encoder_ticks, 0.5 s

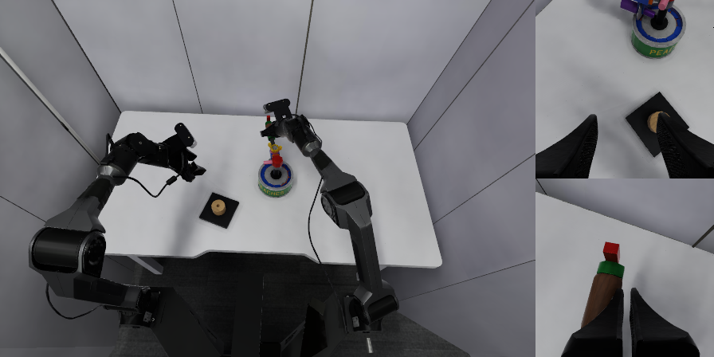R joints 25 137 -123 -4 40 4, 576 -55 134, 61 23 -76, 37 -93 2, 2. L joints -4 89 -69 -34 53 67, 363 180 214, 33 -47 -82, -82 -57 0, 49. Camera -89 -22 936, 50 -1 -87, 2 -100 2
2329,3611,651,2005,2498,2097,2,2001,3059,1267,1661,2652,2807,49

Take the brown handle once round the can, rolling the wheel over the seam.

2361,3636,621,2228,2499,1773,2,2001,3060,1266,1661,2653,2807,49
